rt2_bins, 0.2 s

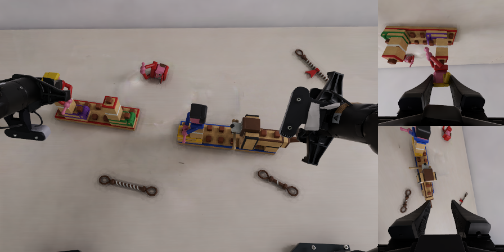R 279 -221 202, 55 16 -82, 82 -28 50, 47. L 394 318 164, 73 -12 -67, 17 98 1, 36. Camera -4 8 698, 47 -1 -88, -2 -100 0

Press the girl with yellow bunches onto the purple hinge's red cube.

0 128 128 128 128 128 128 132 128 128 125 130 128 128 255
